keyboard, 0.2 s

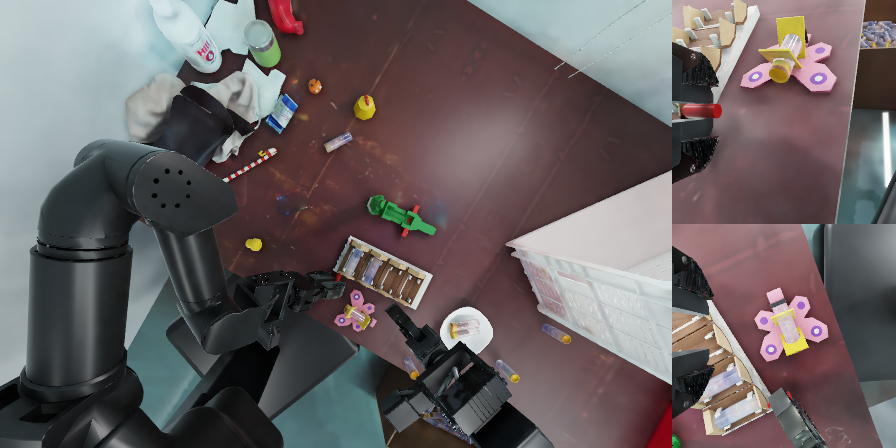R 137 653 -250, -26 96 10, -57 -23 79, 31. L -6 745 -191, 62 78 -5, -72 60 35, 13. Camera 778, 0 100 -5, 100 0 0

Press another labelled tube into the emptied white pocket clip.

R> d31 f5 s49 k3 e12 j11 L> x13
